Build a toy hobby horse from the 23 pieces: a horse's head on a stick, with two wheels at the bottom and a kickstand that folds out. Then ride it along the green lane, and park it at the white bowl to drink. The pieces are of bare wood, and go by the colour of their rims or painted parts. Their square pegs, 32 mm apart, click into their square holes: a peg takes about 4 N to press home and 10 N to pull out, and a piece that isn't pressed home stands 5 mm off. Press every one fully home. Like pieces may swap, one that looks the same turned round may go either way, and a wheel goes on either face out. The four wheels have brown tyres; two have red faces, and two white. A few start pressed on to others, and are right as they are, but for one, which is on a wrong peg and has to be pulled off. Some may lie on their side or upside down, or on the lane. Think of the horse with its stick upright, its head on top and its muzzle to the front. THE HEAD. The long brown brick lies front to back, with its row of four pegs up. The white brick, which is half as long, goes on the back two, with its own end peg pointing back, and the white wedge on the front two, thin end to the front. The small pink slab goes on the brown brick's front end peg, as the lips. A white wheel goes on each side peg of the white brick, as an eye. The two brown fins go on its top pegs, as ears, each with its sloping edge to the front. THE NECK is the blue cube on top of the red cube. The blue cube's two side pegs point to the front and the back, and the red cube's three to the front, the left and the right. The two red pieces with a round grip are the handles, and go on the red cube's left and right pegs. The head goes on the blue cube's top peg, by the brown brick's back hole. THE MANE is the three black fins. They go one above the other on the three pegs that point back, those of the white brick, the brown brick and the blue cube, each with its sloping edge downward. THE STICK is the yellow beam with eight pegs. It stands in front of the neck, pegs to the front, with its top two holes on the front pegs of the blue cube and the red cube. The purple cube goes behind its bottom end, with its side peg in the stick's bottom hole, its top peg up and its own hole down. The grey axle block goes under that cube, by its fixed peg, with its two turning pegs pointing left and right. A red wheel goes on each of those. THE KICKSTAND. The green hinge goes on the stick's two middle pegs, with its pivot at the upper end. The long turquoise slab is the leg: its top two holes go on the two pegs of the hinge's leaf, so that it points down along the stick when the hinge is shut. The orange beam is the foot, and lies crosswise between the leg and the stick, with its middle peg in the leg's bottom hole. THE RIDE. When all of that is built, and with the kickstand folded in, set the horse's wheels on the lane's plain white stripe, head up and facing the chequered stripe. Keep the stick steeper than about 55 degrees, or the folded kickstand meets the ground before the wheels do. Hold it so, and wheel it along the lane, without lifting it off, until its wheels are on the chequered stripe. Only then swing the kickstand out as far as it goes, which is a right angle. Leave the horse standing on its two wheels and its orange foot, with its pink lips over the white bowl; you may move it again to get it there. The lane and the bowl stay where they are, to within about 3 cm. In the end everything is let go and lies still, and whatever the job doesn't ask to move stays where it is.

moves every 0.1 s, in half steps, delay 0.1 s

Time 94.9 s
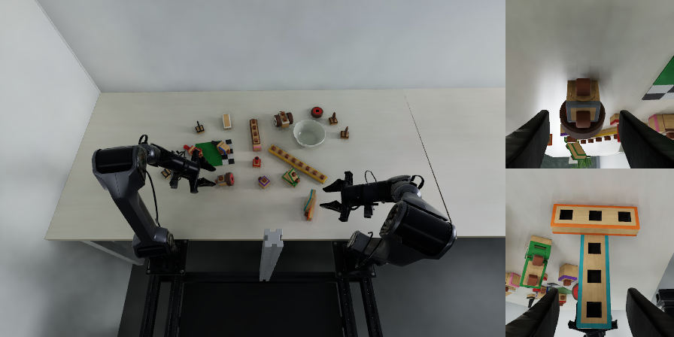C560 R558706338434572520474502404051 L463721365570571505495498600055

L504496499495498493500
L503496500
hold
hold
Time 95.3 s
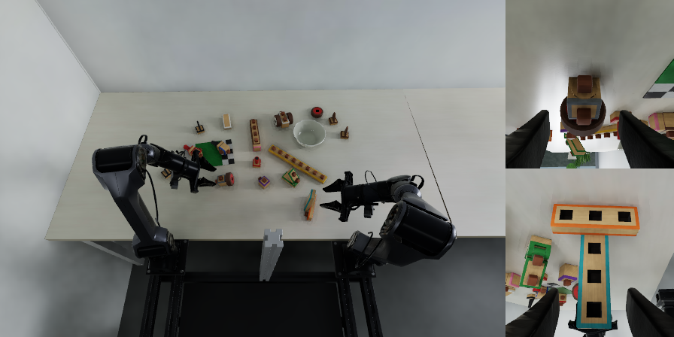C560 R558706338434572520474502404051 L464720365572570504494500600055

hold
hold
L512512499
L523524498500502500500
L533536498
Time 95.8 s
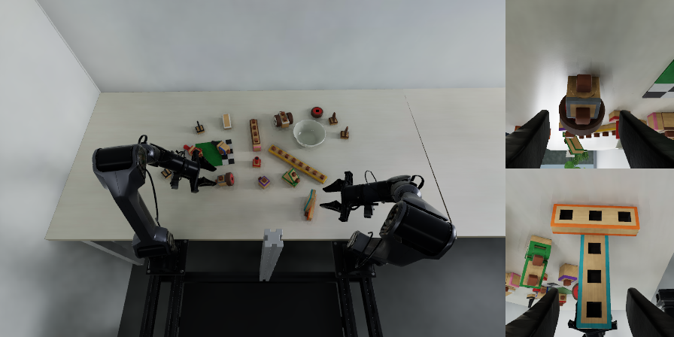C560 R558706338434572520474502404051 L465721365573569504493501600055

L539542497
L537540496
L534538496
L524530495
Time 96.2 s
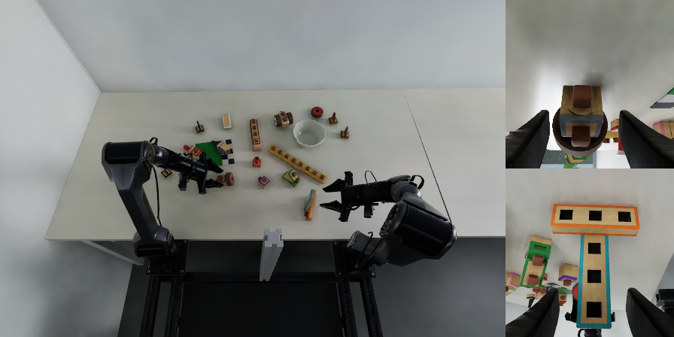C560 R558706338434572520474502404051 L471727366573569504493501600055

L517524493
L509516491
L503510490
L502508489
